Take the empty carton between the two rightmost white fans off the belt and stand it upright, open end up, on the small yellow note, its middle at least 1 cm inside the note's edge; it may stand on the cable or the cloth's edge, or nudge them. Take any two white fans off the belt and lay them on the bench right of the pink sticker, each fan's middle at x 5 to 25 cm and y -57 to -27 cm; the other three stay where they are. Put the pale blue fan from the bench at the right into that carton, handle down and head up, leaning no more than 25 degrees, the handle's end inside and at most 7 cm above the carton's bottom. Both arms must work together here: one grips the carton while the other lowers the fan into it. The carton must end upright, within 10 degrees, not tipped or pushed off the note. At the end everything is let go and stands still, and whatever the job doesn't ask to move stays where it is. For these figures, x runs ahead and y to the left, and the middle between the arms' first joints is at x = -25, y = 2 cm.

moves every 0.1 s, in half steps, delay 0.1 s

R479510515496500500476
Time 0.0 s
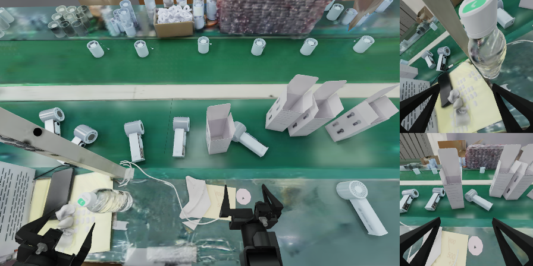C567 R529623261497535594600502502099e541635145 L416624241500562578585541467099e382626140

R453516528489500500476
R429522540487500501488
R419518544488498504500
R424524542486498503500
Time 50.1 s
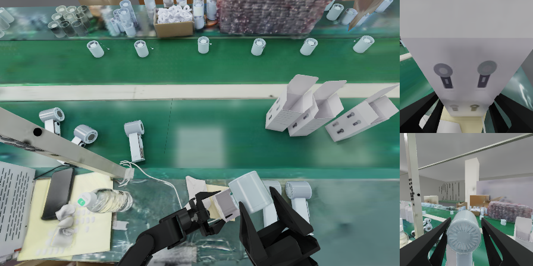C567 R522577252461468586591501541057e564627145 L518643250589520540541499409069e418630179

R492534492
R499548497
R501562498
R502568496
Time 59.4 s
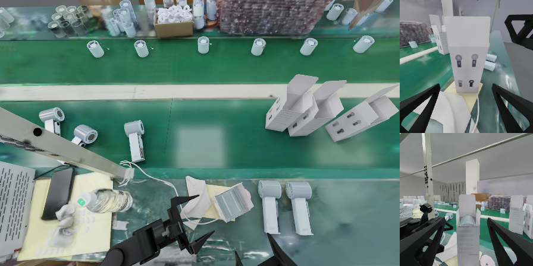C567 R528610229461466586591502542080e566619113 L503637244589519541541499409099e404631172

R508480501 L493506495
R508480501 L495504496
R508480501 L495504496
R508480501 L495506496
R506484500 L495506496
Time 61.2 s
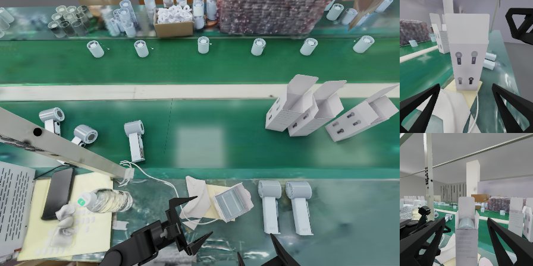C567 R529608229461465585591500542080e567618114 L502638243589520541542499409099e403631171

hold
hold
hold
hold
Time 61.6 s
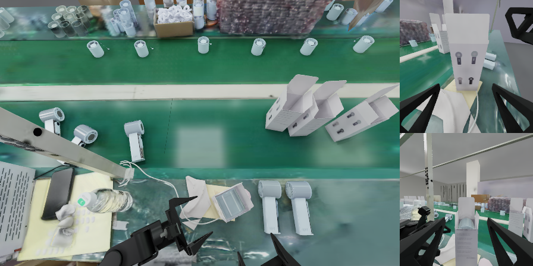C567 R529608230461464585591500542080e567618114 L502638243589520541542499409099e403631171

hold
hold
hold
hold
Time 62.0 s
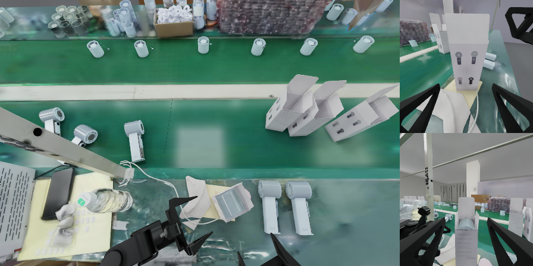C567 R529608230461464585591500542080e567618114 L502638243589520541542499409099e403631171

done
